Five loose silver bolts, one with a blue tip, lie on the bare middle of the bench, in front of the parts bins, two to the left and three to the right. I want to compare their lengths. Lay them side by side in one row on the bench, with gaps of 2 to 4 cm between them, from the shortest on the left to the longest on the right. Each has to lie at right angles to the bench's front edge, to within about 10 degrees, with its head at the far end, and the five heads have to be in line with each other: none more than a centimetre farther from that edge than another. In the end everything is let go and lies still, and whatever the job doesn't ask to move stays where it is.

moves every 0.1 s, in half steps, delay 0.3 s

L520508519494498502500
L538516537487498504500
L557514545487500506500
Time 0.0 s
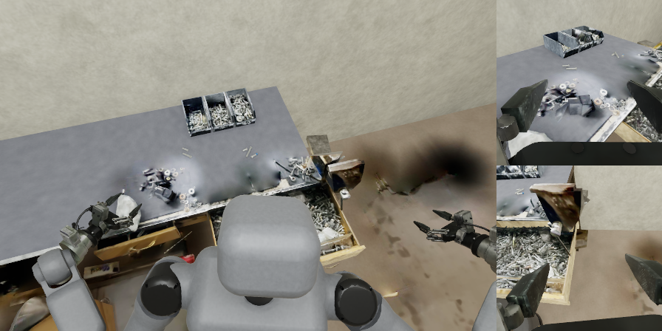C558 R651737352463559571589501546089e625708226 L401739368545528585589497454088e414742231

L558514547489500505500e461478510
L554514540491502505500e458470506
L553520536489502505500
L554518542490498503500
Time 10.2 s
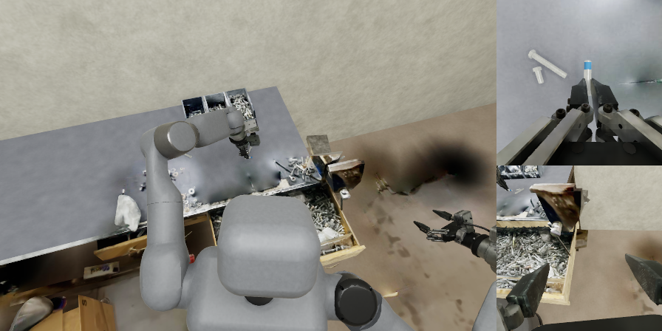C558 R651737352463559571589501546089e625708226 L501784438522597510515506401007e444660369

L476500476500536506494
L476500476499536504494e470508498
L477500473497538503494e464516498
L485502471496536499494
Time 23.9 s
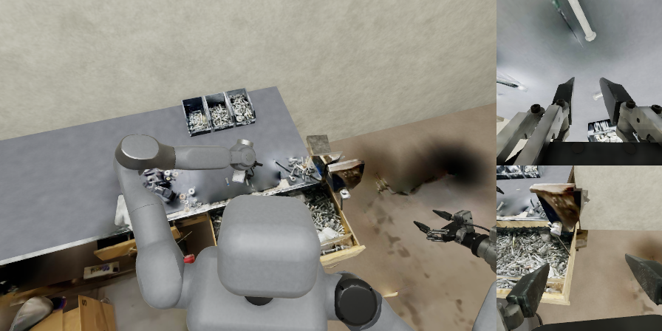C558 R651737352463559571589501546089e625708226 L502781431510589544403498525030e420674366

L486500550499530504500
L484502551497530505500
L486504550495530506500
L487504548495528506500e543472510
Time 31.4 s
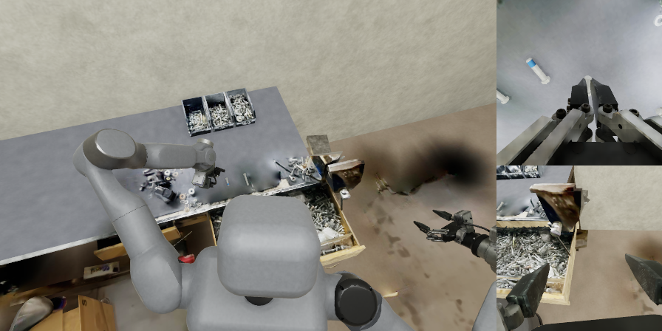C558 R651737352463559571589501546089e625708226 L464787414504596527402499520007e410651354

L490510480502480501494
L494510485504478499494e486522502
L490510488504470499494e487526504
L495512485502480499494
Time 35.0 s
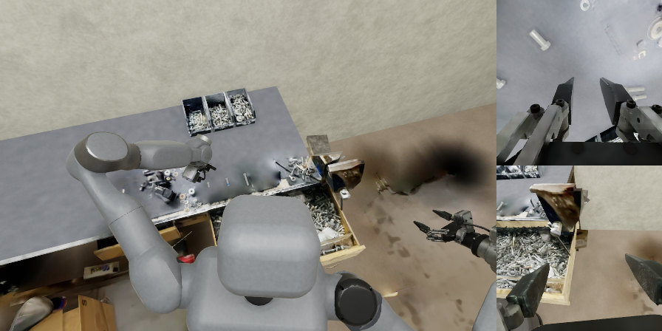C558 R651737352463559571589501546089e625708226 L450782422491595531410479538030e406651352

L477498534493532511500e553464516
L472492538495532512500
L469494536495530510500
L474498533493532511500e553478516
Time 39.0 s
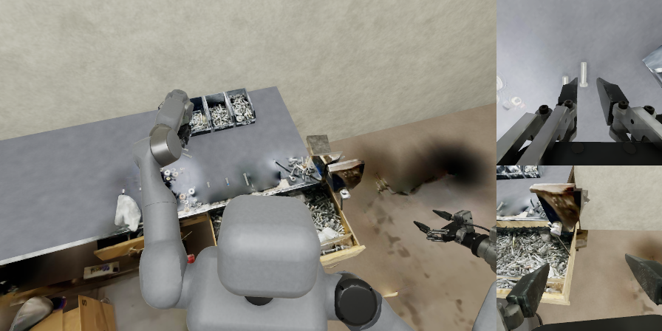C558 R651737352463559571589501546089e625708226 L429788456492600504544500590022e435674371

L498514501500500500489e487514498
L502504501501498498483
L498502501502500499489
L496500501500500500495
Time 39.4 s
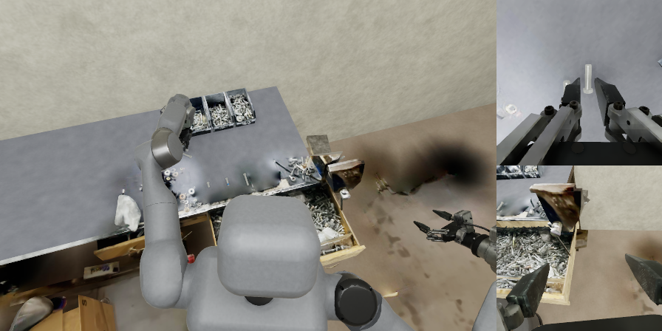C558 R651737352463559571589501546089e625708226 L429793455491600503545501589015e435678372

L496500499500500500495
L498500501500500500495
L498492501
L496484501
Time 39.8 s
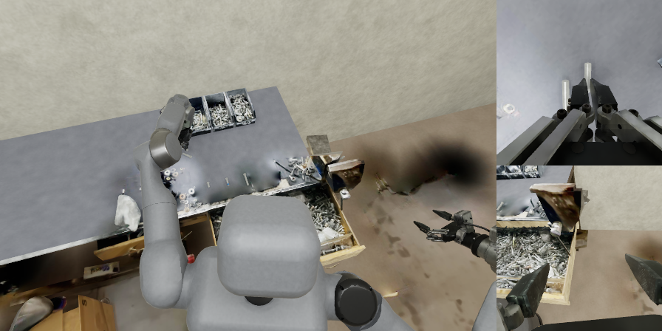C558 R651737352463559571589501546089e625708226 L429794456492600504545500589006e434678372

L499466502
L498452501
L498468501
L498490501
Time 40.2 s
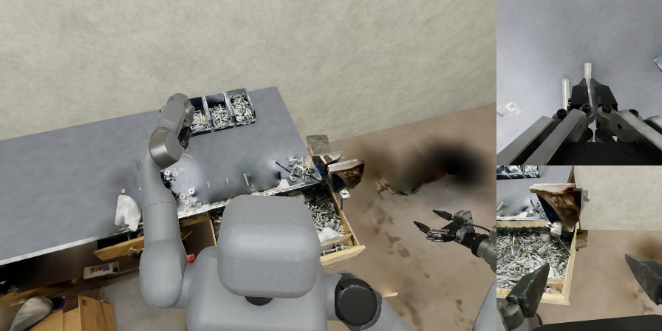C558 R651737352463559571589501546089e625708226 L429791456492600504545500589006e434677371

L499502496
hold
hold
hold
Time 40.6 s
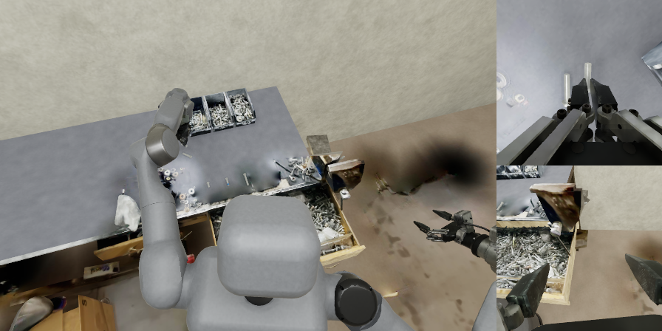C558 R651737352463559571589501546089e625708226 L429786456492600504545500589006e433673371

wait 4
L508496491508484500495
L516490483516470497495
L526490469513470496495
L529498464513470494495
L529500464513470494495
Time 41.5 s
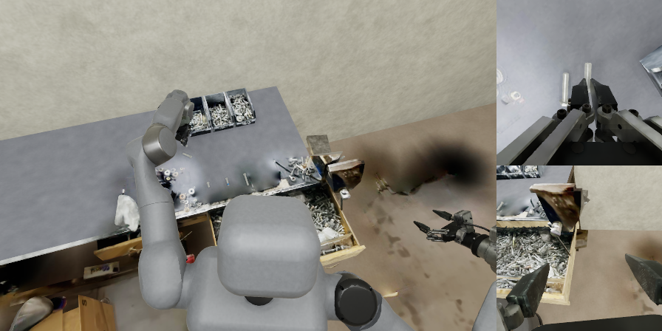C558 R651737352463559571589501546089e625708226 L430785456492599508537495593006e431669369

L527500465512470492495
L532500467514470492495e461476474
L530500466512470492495
L536502466509472489495
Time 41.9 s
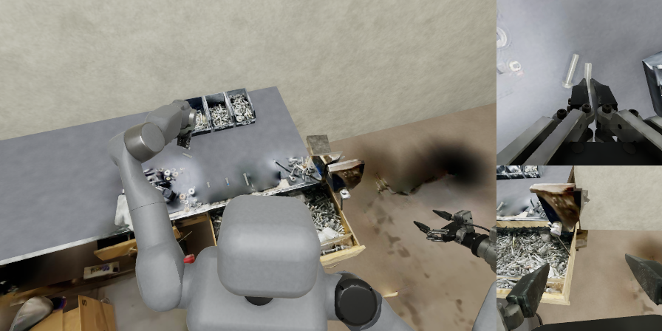C558 R651737352463559571589501546089e625708226 L434784450492598518512483598006e425658364

L533500469511470488495
L529500471511470488495
L532502467509470489495
L533502469507470488495
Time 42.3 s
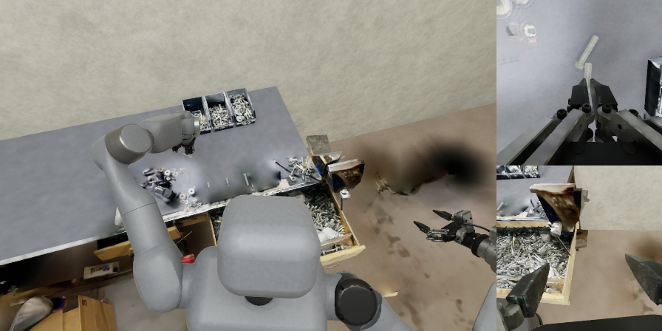C558 R651737352463559571589501546089e625708226 L439784445493596526487474596006e417655360

L533502469505472488495e493492492
L529504471505470488495e503486497
L523502472503472491495
L523504472503470489495
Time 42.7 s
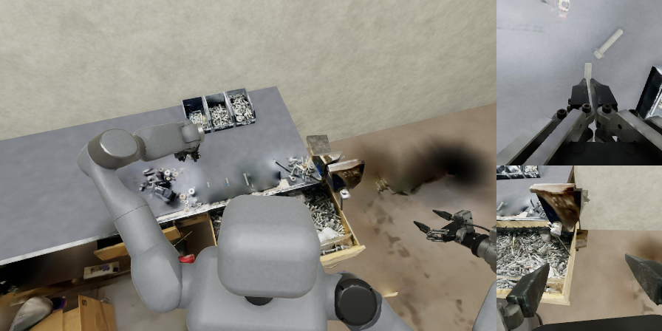C558 R651737352463559571589501546089e625708226 L444783440494595531465469589006e410656356

L527504473502470487495
L529506471498472488495e515484502
L527504471498470488495e529472506
L518500478497470490495
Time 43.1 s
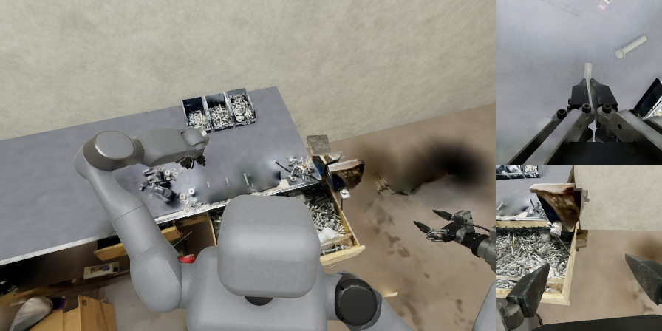C558 R651737352463559571589501546089e625708226 L449784434495594533440471575006e408655355

L520504475495470489495
L524504476495470489495e523484508
L526506476495470489495e532480509
L518504478494470493495
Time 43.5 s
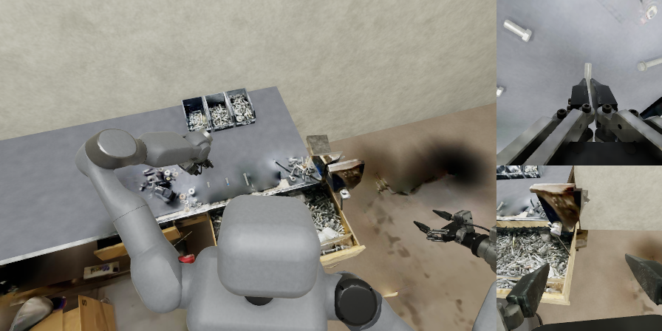C558 R651737352463559571589501546089e625708226 L454785428497596529421480558006e410653355

L518504478489468493495
L523506479489468491495
L521506481489468493495
L521510479488468493495e529496512
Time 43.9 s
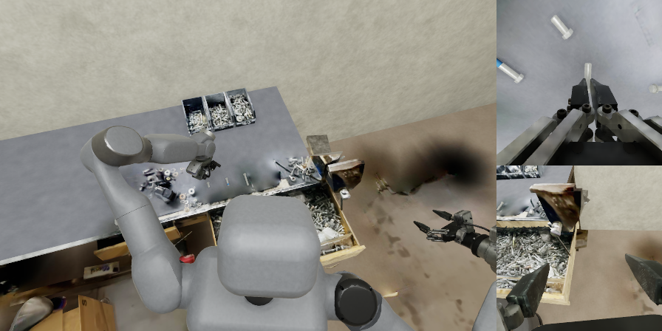C558 R651737352463559571589501546089e625708226 L459786422499597523408490538006e414651356

L523510480488468493495e531498514
L514510483487468498495
L514512485485468498495
L508510493491482498495
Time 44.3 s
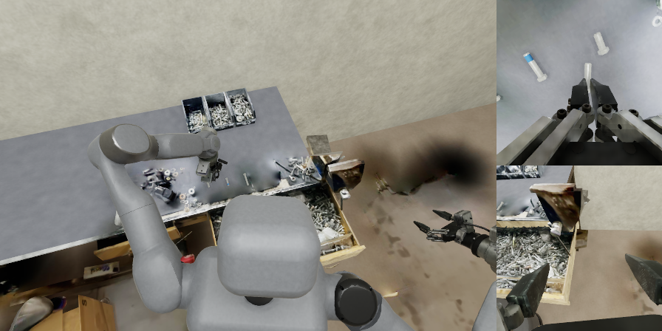C558 R651737352463559571589501546089e625708226 L464787417501599514402499518006e418651358

L506510498492482500495
L508512491487474500495
L506510498492482500495e503520510
L501510502492480500495e499526511
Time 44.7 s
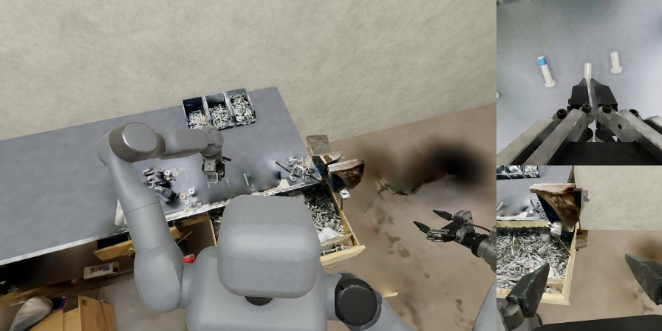C558 R651737352463559571589501546089e625708226 L468789413502600503400502495006e422652361

L504512501487474500495
L499512504490480501495
L500512506496492501495
L499512502
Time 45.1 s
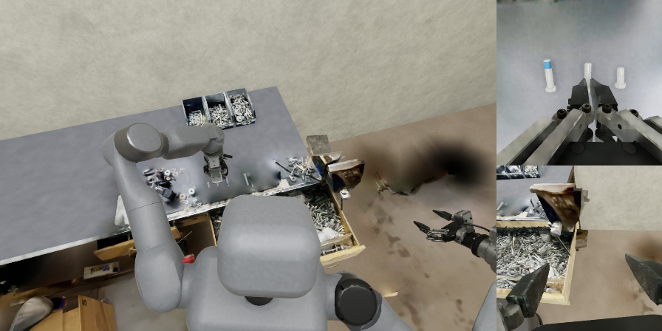C558 R651737352463559571589501546089e625708226 L469791411502600494402501478006e424656363

L500510500e490516503
L499504502500500500515e487514500
L501500502502498499515
L498500501501500502512
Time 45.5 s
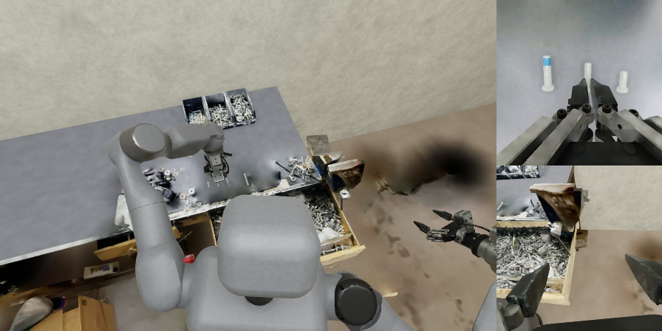C558 R651737352463559571589501546089e625708226 L469793411502600491404500472006e425658364

L500500500500500500505
hold
hold
hold
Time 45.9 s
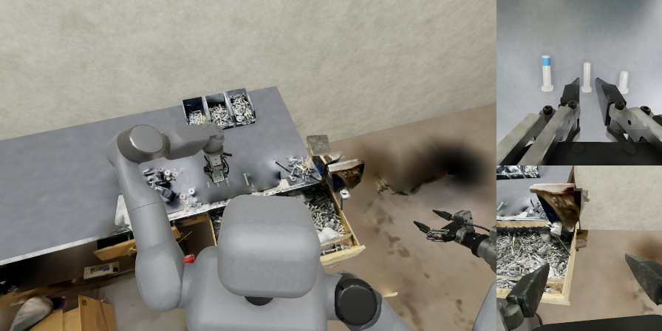C558 R651737352463559571589501546089e625708226 L469793411502600491404500472019e423660364

hold
L500482500
L500464500
L486454515501492502511
L473454527501482502511
L456466542502478501508e467510489
L446478551502480501500e464524492
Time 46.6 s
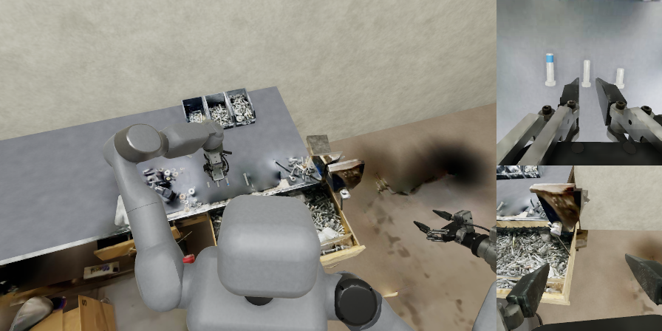C558 R651737352463559571589501546089e625708226 L469789412503600492405500470021e422658363

L458488542500484500500
L461490543500484500500
L452492548500482500500
L452494543500484500500e482528501
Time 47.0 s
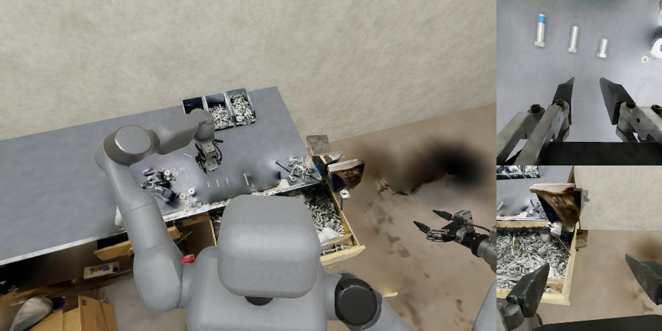C558 R651737352463559571589501546089e625708226 L461783419503600493409500458030e417658361

L451498544501484502500e482536501
L454500547502482499500
L460498541502484499500
L456500540500482500500
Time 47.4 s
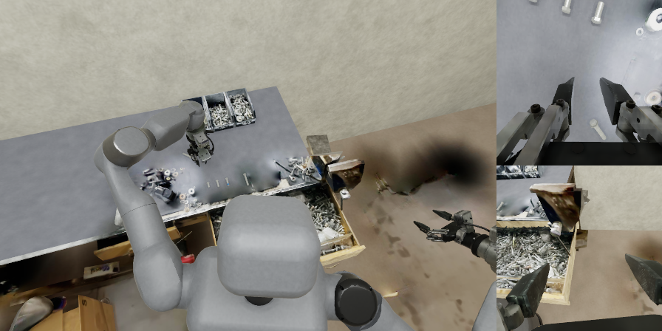C558 R651737352463559571589501546089e625708226 L452781427504600493414500448030e416661362

L456502542500478500500
L469502530501486502500e497530505
L474502524501486502500e497530505
L478504525499480498500
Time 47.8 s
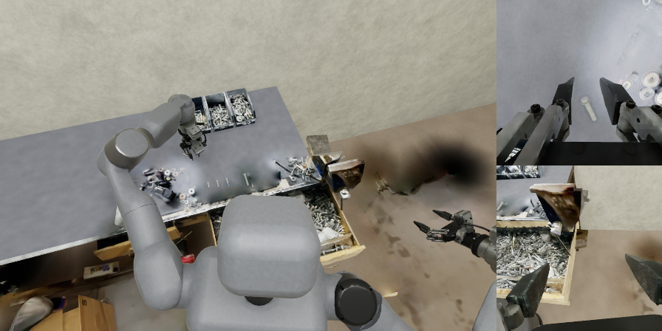C558 R651737352463559571589501546089e625708226 L443781437506600494423500436030e415667363

L477502520500484500500
L482502518500486500500
L486504517500484500500
L484504515501486502500
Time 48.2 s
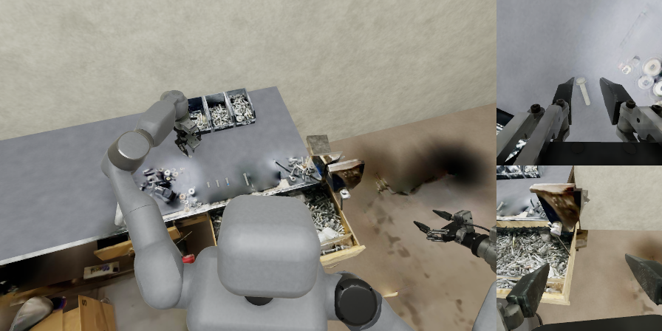C558 R651737352463559571589501546089e625708226 L437781442506600495431500428030e415672364

L488504510498486501500
L492504509498486501500
L490504509500488500500
L492502507500490500500
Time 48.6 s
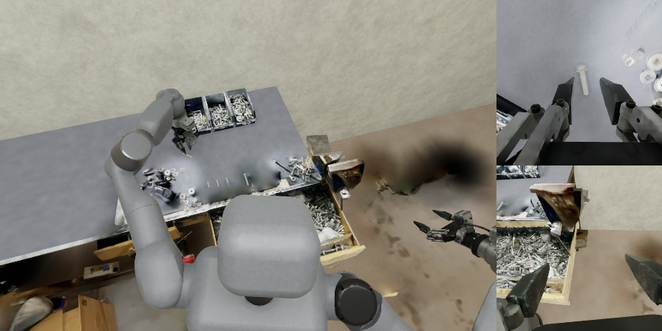C558 R651737352463559571589501546089e625708226 L434782445507600495439500421030e416675365

L493504506500488500500
L493508506498484501500
L495508504498484501500
L497504503500492500500
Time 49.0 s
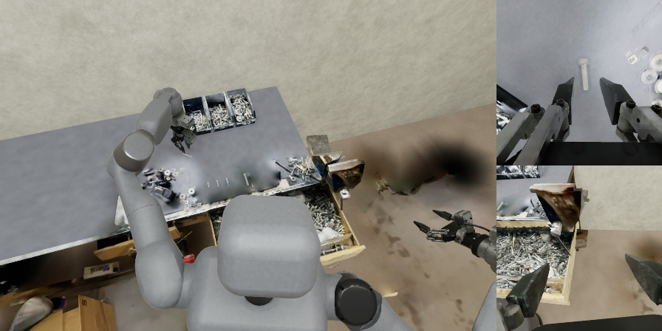C558 R651737352463559571589501546089e625708226 L433782447507600496447501416030e417677366

hold
hold
hold
hold
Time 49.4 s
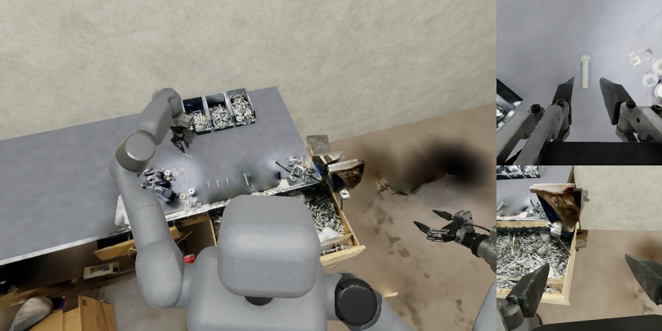C558 R651737352463559571589501546089e625708226 L432783447508600496453500412030e417678366

L503526497500498500490
L503550495500498500490
L500540492498498501493
L499530496
L501528502
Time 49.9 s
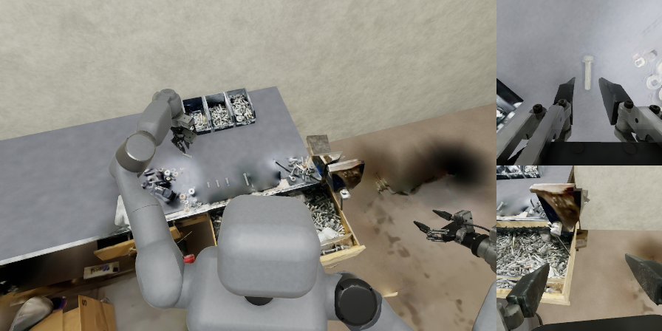C558 R651737352463559571589501546089e625708226 L432786448508600497454501411026e417679366

L501524498498500501489
L499512498499502502489
L500504500501502502482
L500502500500500500487
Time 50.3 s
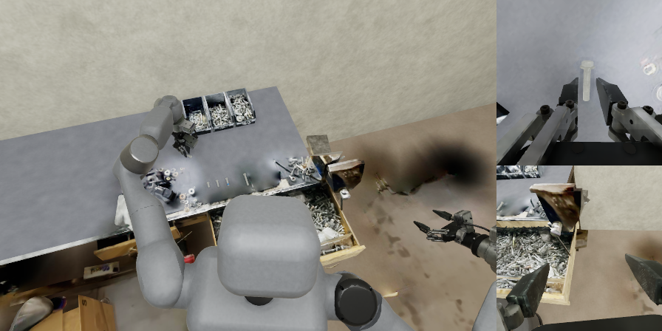C558 R651737352463559571589501546089e625708226 L432793447508600496455500411020e418683367

L499500498500500500494
L498500499500500500494
L499500498500500500494
L500492500
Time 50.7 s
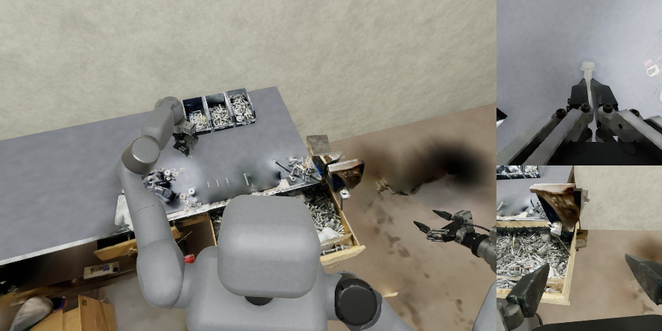C558 R651737352463559571589501546089e625708226 L432794447508600496455500411007e419684367

L500484500
L500466500
L499450498
L500464500
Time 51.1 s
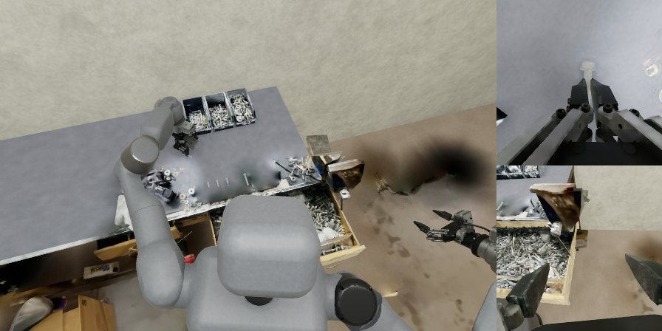C558 R651737352463559571589501546089e625708226 L432793447508600496455501411007e418683367

L502488501
hold
hold
hold
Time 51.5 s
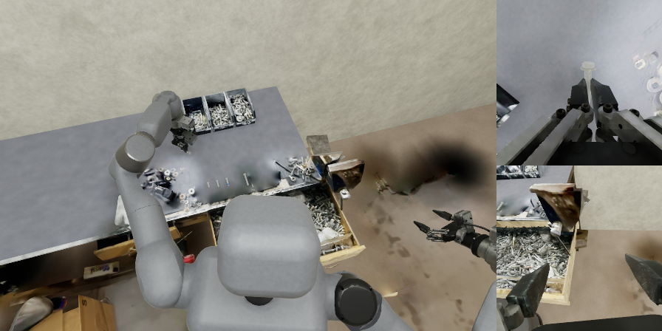C558 R651737352463559571589501546089e625708226 L432786447508600497455501411007e417679366

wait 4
L514494492501484502494
L528488483502468501494
L541488477504464499494
L543492475504464499494
L546496474504466499494
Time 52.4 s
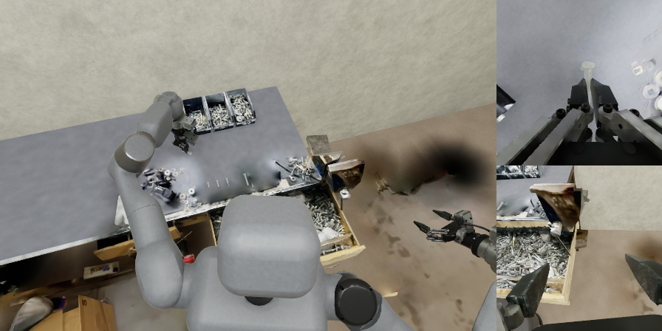C558 R651737352463559571589501546089e625708226 L433786446507600497461500408007e416678366

L546496474504466499494
L544496474503464497494
L545496476503464497494e475504487
L543498477503464497494e478508488
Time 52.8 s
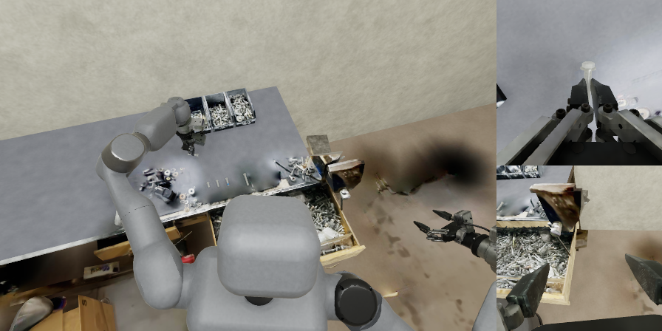C558 R651737352463559571589501546089e625708226 L442785442507600503492504400007e411672362

L549500475503466495494
L544500474501466496494
L543500475501464496494
L543500477501464496494
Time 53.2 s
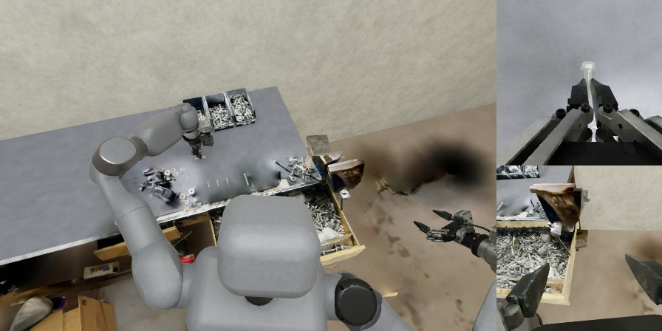C558 R651737352463559571589501546089e625708226 L449784438508599507518506402007e407672359

L529500479502466501494
L523500479502464501494
L524504474500464500494e552444505
L529504477498466501494e547456505
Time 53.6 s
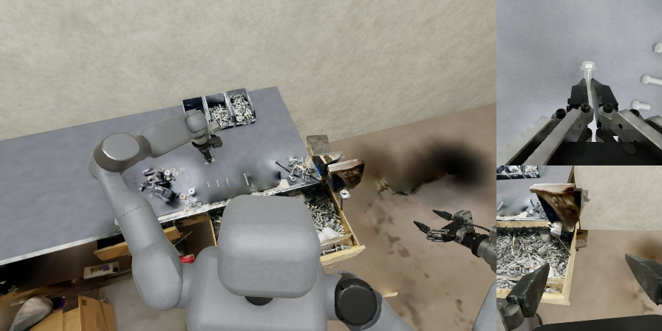C558 R651737352463559571589501546089e625708226 L460784433511599510545504411007e410666360

L529502479500466500494
L531502478499464498494
L538504474498464494494e528482502
L539504478499466496494e539476505
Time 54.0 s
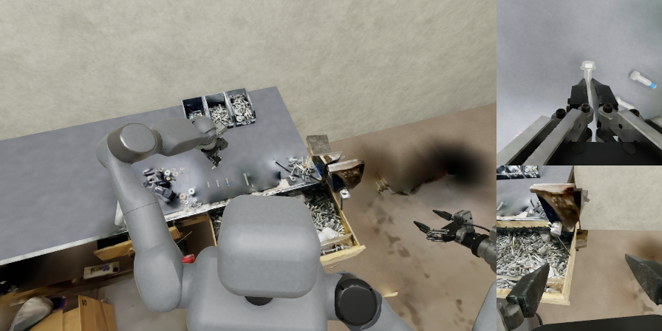C558 R651737352463559571589501546089e625708226 L468785428508599513571503430007e421654361

L532504480498466499494
L534506480497464497494
L536508481499464496494
L537510478499464496494
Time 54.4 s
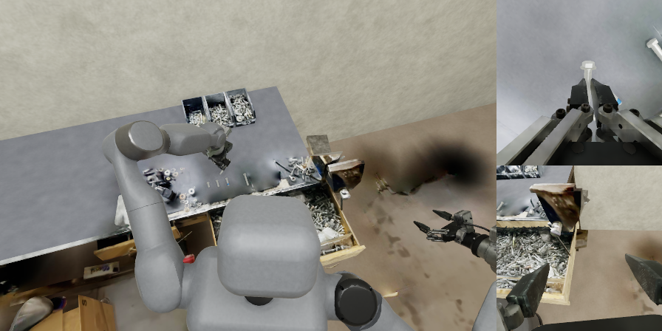C558 R651737352463559571589501546089e625708226 L476785424509599513586499449007e425651362

L539512476496464495494
L534512480494466495494e426596510
L528512483494466495494e391650505
L528510488498478492494
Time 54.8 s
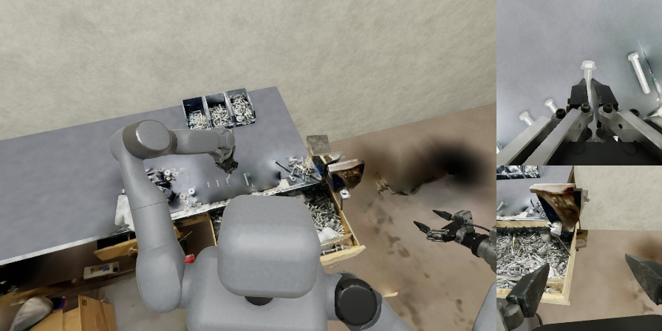C558 R651737352463559571589501546089e625708226 L484787419508599514598495480007e428653363

L530508489498478492494
L517508493496470495494e465598494
L514510492496478495494e471584494
L511510497496476495494
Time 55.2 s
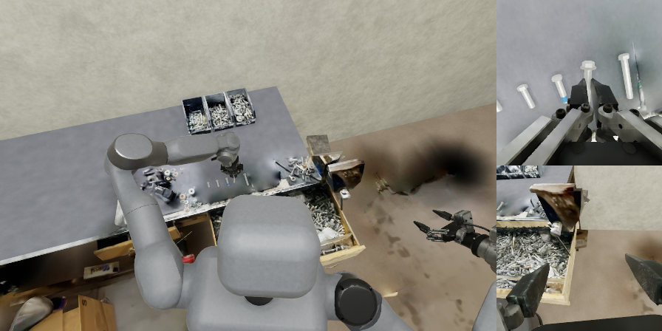C558 R651737352463559571589501546089e625708226 L488790416507599512600493498007e416671364

L506508500497472497494
L500510500497476497494
L502510499499488498494e489550491
L498510501e491548490
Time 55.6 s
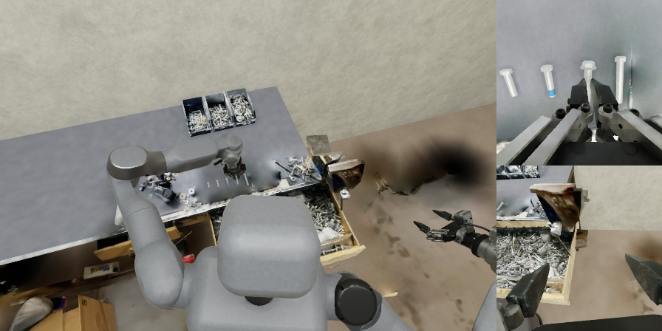C558 R651737352463559571589501546089e625708226 L491791415507599512598491519007e411687363

L501508498
L498502501499500498514
L494496502500500500514e494526493
L495498504500500500511e496526493
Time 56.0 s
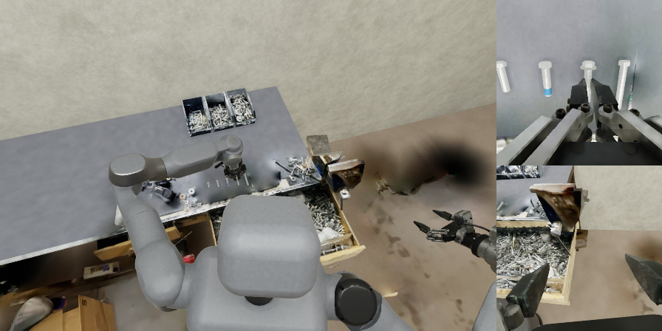C558 R651737352463559571589501546089e625708226 L491793415507599512596490527007e410696362

hold
hold
hold
hold
